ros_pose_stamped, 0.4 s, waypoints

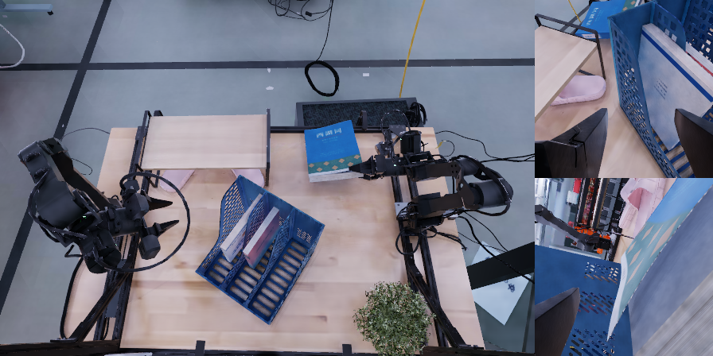R 148 -261 112, -1 98 -17, 29 -16 -94, 79. L -67 217 323, 38 -72 -59, -89 -46 -2, 43. Camera -310 -36 1041, 42 4 -91, 2 -100 -3
right_pose: {position: {x: 0.1484, y: -0.2609, z: 0.1121}, orientation: {x: -0.757, y: -0.115, z: -0.088, w: 0.637}}
right_gripper: {position: 0.0792}
left_pose: {position: {x: -0.0668, y: 0.2166, z: 0.3227}, orientation: {x: 0.758, y: -0.468, z: 0.393, w: 0.230}}
left_gripper: {position: 0.0430}

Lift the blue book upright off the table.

right_pose: {position: {x: 0.1578, y: -0.2575, z: 0.1158}, orientation: {x: -0.767, y: -0.051, z: -0.034, w: 0.639}}
left_pose: {position: {x: -0.0667, y: 0.2166, z: 0.3227}, orientation: {x: 0.758, y: -0.468, z: 0.393, w: 0.230}}
left_gripper: {position: 0.0443}
